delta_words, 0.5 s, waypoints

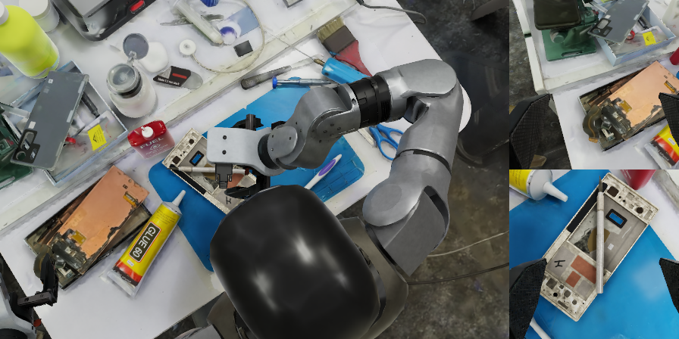R -36 930 184, -57 82 1, 3 0 100, 81. L -312 834 28, -18 59 79, 97 -2 24, 82. Camera 1007, 0 98 19, 100 0 0

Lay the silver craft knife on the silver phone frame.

R left 1 up 2 near 1 tipaway 0 open 1 L right 0 tipaway 0
